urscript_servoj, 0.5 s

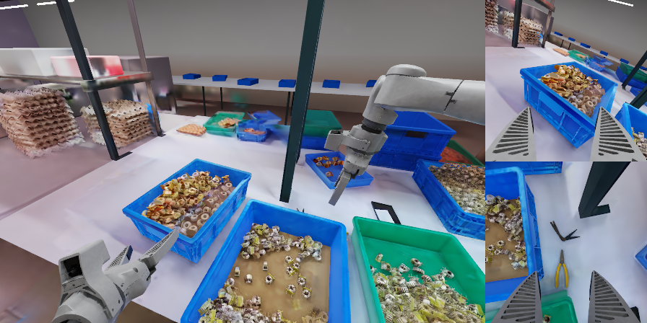R joints 21 -61 -89 -100 20 -68 73, 404 -286 169, 8 14 -99, 86 -51 0, 94. L joints 141 -18 -10 -166 -18 31 -11, 212 261 165, 92 0 -38, 13 -94 32, 119. Base. Camera -119 26 594, 87 0 -50, 0 -100 0
servoj([0.3746, -1.0593, -1.5466, -1.7367, 0.3498, -1.1945, 1.2757]) # right
rq_move(55) # right
servoj([2.4558, -0.3095, -0.1701, -2.9033, -0.3063, 0.5482, -0.1921]) # left
rq_move(2) # left
set_base([0.000, 0.000, 0.0000])

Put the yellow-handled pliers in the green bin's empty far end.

servoj([0.3647, -0.9867, -1.5842, -1.6929, 0.3392, -1.2243, 1.2583]) # right
rq_move(130) # right
set_base([0.000, 0.000, 0.0003])
